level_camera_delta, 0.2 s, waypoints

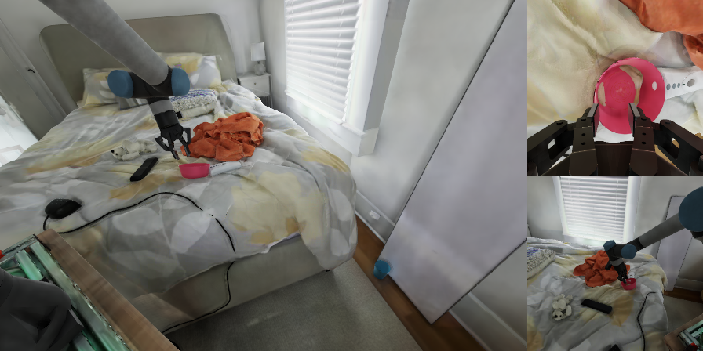R -347 362 692, 23 92 -33, 96 -15 25, 34. Camera 452, -5 58 81, 100 8 0

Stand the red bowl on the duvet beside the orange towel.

R474500490497491502501
